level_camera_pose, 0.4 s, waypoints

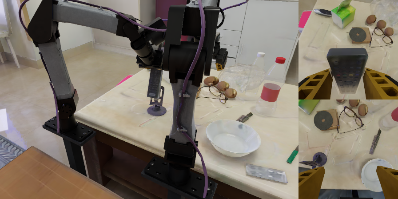R 195 289 734, 22 91 36, 88 -3 -47, 90. L 28 327 814, 33 69 64, 92 -8 -39, 47. Camera 527, 0 51 86, 100 0 0
R549572434522591536588497453090 L507582454533569564592492461047

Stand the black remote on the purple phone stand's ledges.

R549573433522591535588497452091 L510592455532569565592493462004
